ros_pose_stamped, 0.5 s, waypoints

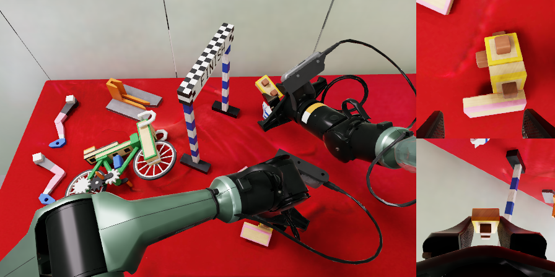R 444 -137 180, 81 37 -46, -52 82 -23, 31. L 195 -88 101, 6 2 -100, -52 -85 -5, 55. Camera 13 -3 693, 52 3 -85, -1 -100 -4
right_pose: {position: {x: 0.4444, y: -0.1375, z: 0.1799}, orientation: {x: -0.293, y: 0.802, z: 0.044, w: 0.518}}
right_gripper: {position: 0.0306}
left_pose: {position: {x: 0.1949, y: -0.0883, z: 0.1013}, orientation: {x: -0.962, y: 0.272, z: -0.027, w: 0.019}}
left_gripper: {position: 0.0547}

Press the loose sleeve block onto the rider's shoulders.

right_pose: {position: {x: 0.4446, y: -0.1402, z: 0.1860}, orientation: {x: -0.288, y: 0.802, z: 0.043, w: 0.522}}
right_gripper: {position: 0.0000}
left_pose: {position: {x: 0.1932, y: -0.1144, z: 0.0881}, orientation: {x: -0.983, y: 0.185, z: -0.011, w: -0.006}}
left_gripper: {position: 0.0552}
